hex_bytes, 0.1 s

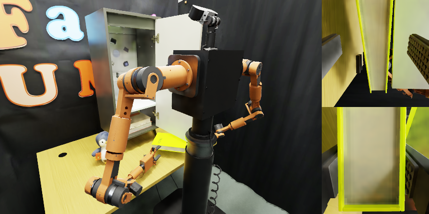R 158 649 1049, -99 3 -14, -3 -100 0, 39. L -9 655 909, 53 2 85, 2 -100 1, 67. Camera 739, 0 34 94, 100 0 0

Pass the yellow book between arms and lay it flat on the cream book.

8067FB7FB800800800FFF800800800800800800117
